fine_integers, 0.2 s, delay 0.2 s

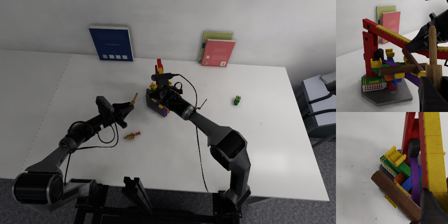R 429 9 203, 69 15 -71, 21 -98 0, 18. L 312 147 240, 68 -71 -17, -71 -70 3, 15. Camera -125 -22 948, 51 1 -86, 5 -100 2
42933,867,20262,-28149,-3073,-11646,1791,31175,14677,23963,19184,-7746,15925,1543

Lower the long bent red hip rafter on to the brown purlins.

42880,1038,19403,-28123,-3070,-11653,0,31173,14675,23965,19173,-7756,15942,0
